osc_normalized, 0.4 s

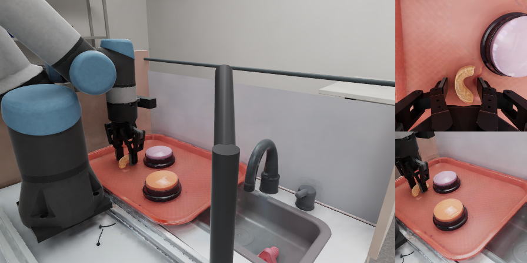R 195 91 84, -5 -3 -100, 17 -99 2, 45. Camera -123 -502 404, 66 66 -36, 71 -71 0

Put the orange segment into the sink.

[0.009, -0.001, -0.005, 0.000, 0.000, 0.000, 0.58]
